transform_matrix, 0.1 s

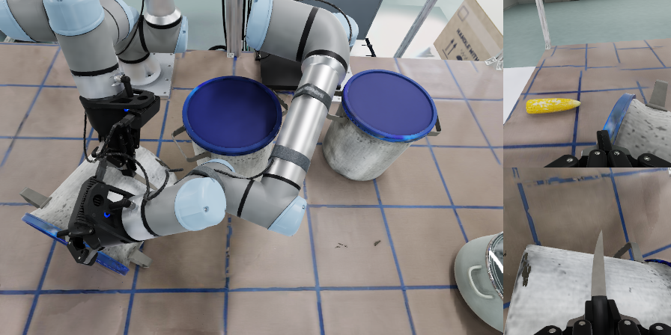R 565 -227 257, 38 4 -93, 90 -25 36, 17. L 715 -312 265, 3 -89 -45, -100 0 -5, 1. Camera 867 4 795, -49 6 -87, 2 100 6
right matrix: 0.216 0.901 0.377 0.565 0.968 -0.248 0.039 -0.227 0.129 0.357 -0.925 0.257; gripper: 0.017
left matrix: -0.046 -0.999 0.027 0.715 -0.448 -0.004 -0.894 -0.312 0.893 -0.054 -0.447 0.265; gripper: 0.001

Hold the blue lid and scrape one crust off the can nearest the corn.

right matrix: 0.216 0.900 0.377 0.564 0.968 -0.248 0.038 -0.229 0.128 0.357 -0.925 0.255; gripper: 0.000
left matrix: -0.037 -0.999 0.025 0.716 -0.455 -0.006 -0.890 -0.311 0.890 -0.045 -0.455 0.258; gripper: 0.000
